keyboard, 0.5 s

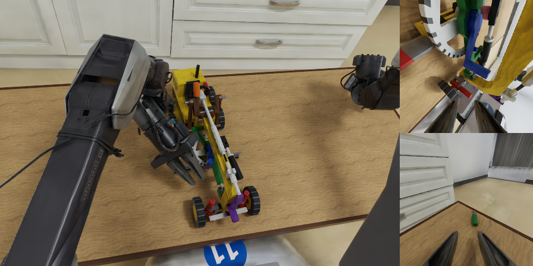R 585 663 678, 53 53 67, 78 0 -62, 31. L 60 601 309, 65 49 -58, 63 -78 4, 26. Camera 992, 10 81 57, 99 -12 0

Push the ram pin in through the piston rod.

R> d15 f2 w3 i1 e1
